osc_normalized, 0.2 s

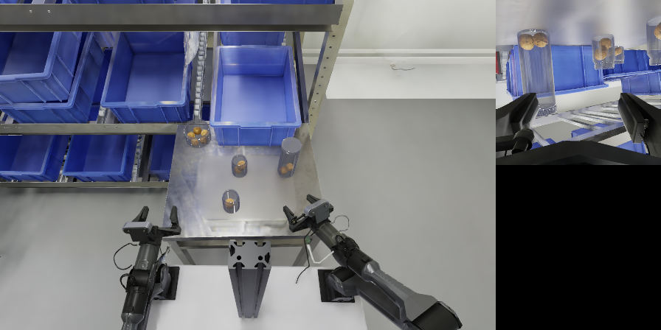R 222 -166 128, 81 48 -33, -49 87 7, 79. L 188 293 143, 99 -3 -10, 2 100 -9, 79. Camera -192 5 1004, 55 0 -84, 1 -100 0

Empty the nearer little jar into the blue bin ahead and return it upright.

[0.038, 0.287, -0.052, 0.003, -0.026, 0.186, -1.00, 0.000, 0.000, 0.000, 0.000, 0.000, 0.000, -1.00]
